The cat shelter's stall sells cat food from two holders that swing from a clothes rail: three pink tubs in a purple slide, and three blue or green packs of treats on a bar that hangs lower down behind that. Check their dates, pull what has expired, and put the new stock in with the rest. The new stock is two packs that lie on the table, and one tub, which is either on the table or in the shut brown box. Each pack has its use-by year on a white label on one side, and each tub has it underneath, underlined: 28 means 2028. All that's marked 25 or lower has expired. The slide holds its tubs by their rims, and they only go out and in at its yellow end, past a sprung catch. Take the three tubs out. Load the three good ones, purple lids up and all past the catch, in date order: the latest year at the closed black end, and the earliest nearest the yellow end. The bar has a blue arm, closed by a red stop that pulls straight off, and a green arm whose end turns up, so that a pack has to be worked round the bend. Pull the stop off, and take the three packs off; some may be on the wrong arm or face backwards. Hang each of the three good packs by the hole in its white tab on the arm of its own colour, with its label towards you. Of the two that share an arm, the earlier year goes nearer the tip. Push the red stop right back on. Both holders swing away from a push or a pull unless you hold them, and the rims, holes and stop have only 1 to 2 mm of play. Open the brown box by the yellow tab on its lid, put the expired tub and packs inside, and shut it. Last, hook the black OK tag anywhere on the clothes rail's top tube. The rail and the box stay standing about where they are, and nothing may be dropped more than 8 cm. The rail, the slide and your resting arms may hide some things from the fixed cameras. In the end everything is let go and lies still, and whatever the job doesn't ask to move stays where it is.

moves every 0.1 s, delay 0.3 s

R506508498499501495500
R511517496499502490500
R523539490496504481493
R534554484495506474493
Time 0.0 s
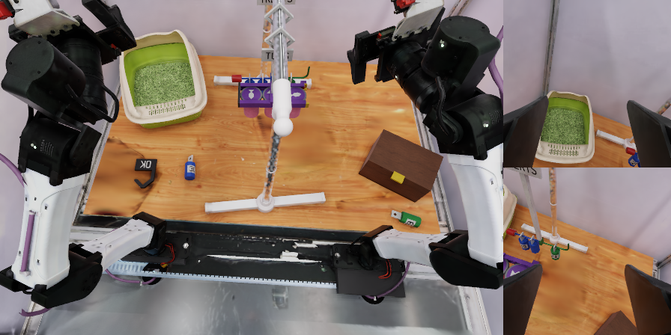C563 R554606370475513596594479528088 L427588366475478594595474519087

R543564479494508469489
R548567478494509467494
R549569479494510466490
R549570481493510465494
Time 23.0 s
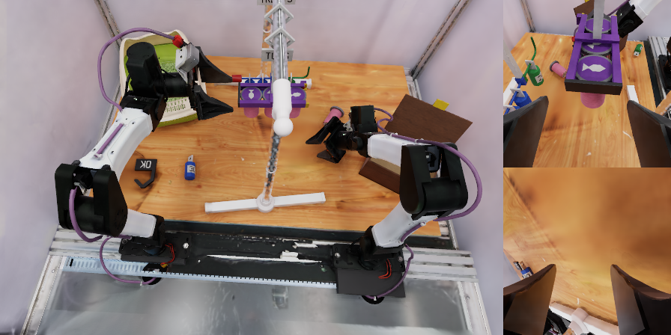C563 R545719377449575542561566456057 L487650374600499508508499400087

R475469465445508534500
R477464468444509534500
R481458475442510533500
R484455480441510533500
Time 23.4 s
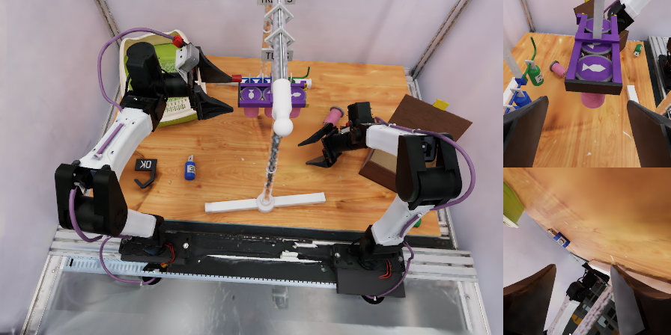C563 R537713370428568516538557427057 L487650374600499508508499400087

R489453489442511531500
R492453496443511530500
R496463499453509524500
R498473503464506518500
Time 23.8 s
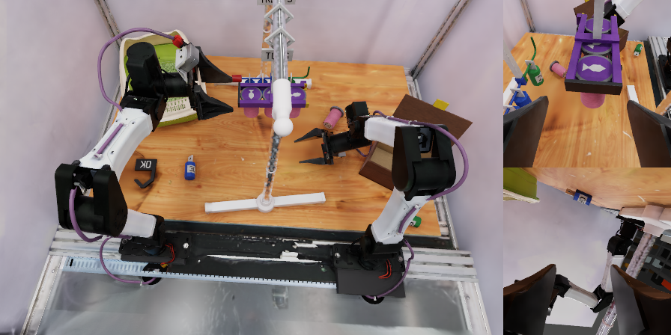C563 R532702367412548497519528406057 L487650374600499508508499400087

R501484501475504512500
R502490500482503508500
R502493498486503506500
R502495498488502506500
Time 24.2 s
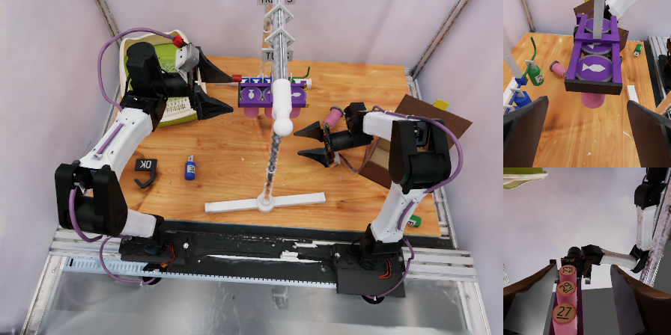C563 R530695368406531490511501401057 L487650374600499508508499400087

R502496498489502505500
R502496497490501505500
R502498497491501504500
R502499498493501503500
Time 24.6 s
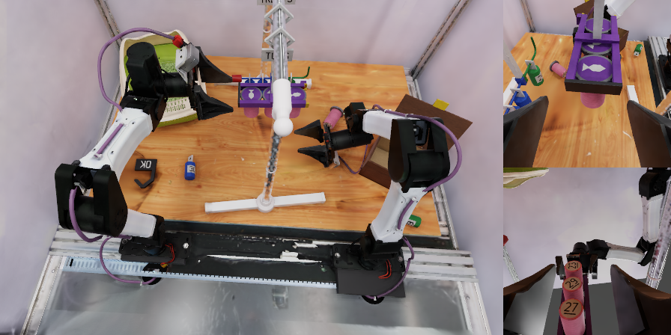C563 R531694368405529490510497401057 L487650374600499508508499400087

R501499499497501502500
hold
hold
hold
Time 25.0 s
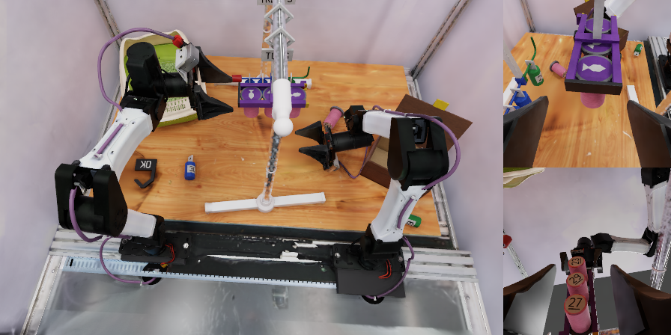C563 R531693368404524489508489401057 L487650374600499508508499400087

R500502499
R500502499
R500502499
R500502499
R500501498
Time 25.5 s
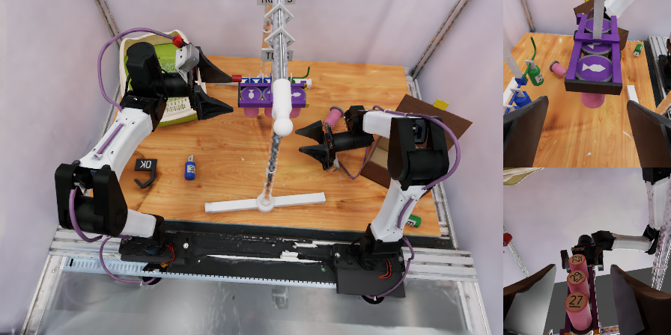C563 R531693368403524489508489401057 L487650374600499508508499400087

R500501498
hold
hold
hold
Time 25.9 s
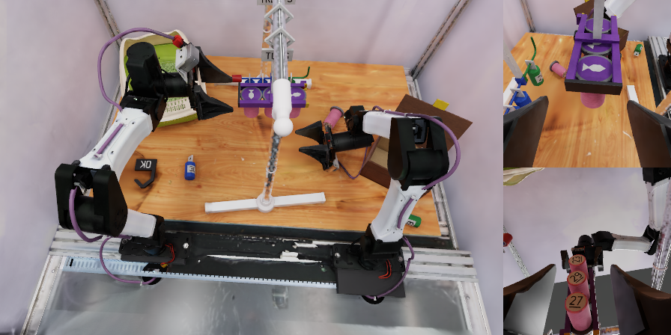C563 R531693368403524489508489401057 L487650374600499508508499400087

hold
R499500498508498498500 L503500501
R499500496515496496500 L507500501
R499499492529493493500 L516499500500502500500
R498498489541490491500 L523499500500503500500
R498497488550489489500 L525499501500504500500
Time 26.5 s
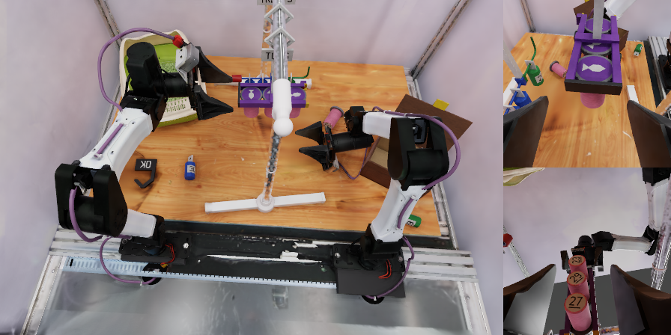C563 R531693368403524490508491401057 L487650374600499508508499400087

R498498488554488488500 L524498504500504500500
R498500489554487487500 L518494506501503500500
R498502492554487486500 L514492506502502499500
R499503496554487486500 L508493505
